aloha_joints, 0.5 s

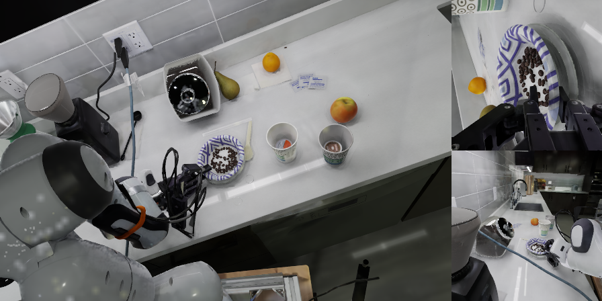R joints 18 5 7 -162 -99 120 76, 392 -23 37, 56 -67 -48, -31 36 -88, 24. Camera -46 -298 925, 48 20 -85, -5 -97 -26
[0.307, 0.093, 0.118, -2.834, -1.723, 2.096, 1.328, 0.28]

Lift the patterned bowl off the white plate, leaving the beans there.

[0.306, 0.105, 0.119, -2.826, -1.723, 2.096, 1.336, 0.27]
